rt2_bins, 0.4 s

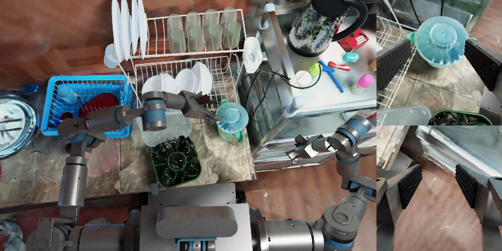R 328 -418 191, 21 1 -98, 60 -79 12, 46. L 456 -100 322, 21 -59 -78, -91 -40 7, 69. Camera 32 12 1321, 34 0 -94, -2 -100 -1

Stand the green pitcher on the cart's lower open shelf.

0 128 128 128 128 128 128 129 135 85 103 129 117 125 63
